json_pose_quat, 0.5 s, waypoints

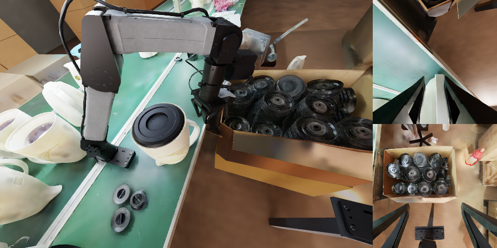R 275 -448 322, 48 0 -88, -1 -100 -1, 98. L 190 64 86, -16 19 -97, -68 -74 -3, 38. Camera -87 -17 441, 53 30 -79, 28 -94 -17
{"right": {"position": [0.275, -0.448, 0.322], "rotation": [0.002, -0.969, 0.008, -0.248], "gripper": 0.098}, "left": {"position": [0.190, 0.064, 0.086], "rotation": [0.058, -0.925, 0.358, 0.111], "gripper": 0.038}}

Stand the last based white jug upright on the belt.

{"left": {"position": [0.186, 0.057, 0.089], "rotation": [0.048, -0.925, 0.361, 0.109]}}
